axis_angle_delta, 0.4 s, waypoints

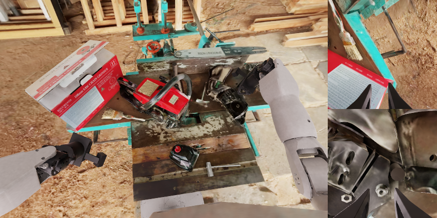R 615 -426 59, 15 15 -98, 71 -70 0, 31. L 390 328 154, 46 -9 -88, -76 48 -44, 21. Base. Head -8 61. Camera 168 54 788, 47 -6 -88, -13 -99 0

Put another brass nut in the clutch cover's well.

right position: 0.0 0.0 -1.6; rotation: 0.99 -0.03 0.14 0.2; gripper: 3.2
left position: 0.0 0.0 0.0; gripper: 2.2
base: 0.0 0.0 0.0
head: 0.0 0.1
